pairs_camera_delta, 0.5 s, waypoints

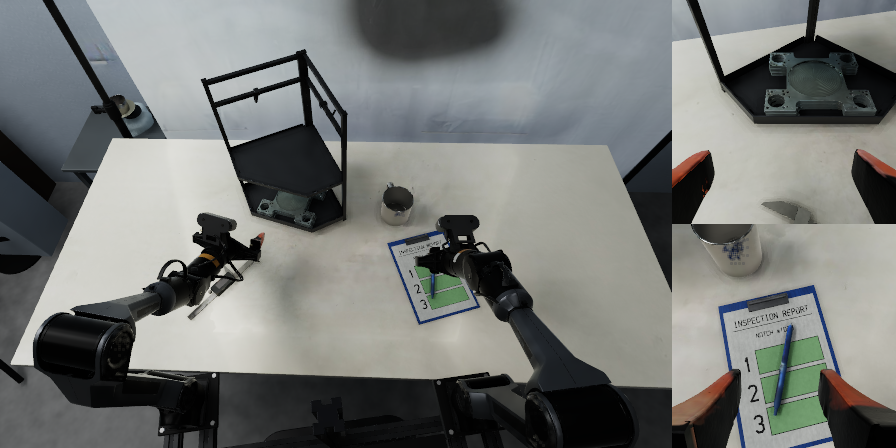R 245 75 864, -2 0 100, 100 0 2, 60. L -232 20 944, 27 -42 86, 95 26 -17, 98. Camera 920, -2 -52 -86

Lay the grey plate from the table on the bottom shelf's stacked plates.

R: grip=+1 | L: position x=-3 y=+4 z=+2 rotation rx=-0.6 ry=-0.4 rz=+0.1 grip=+1
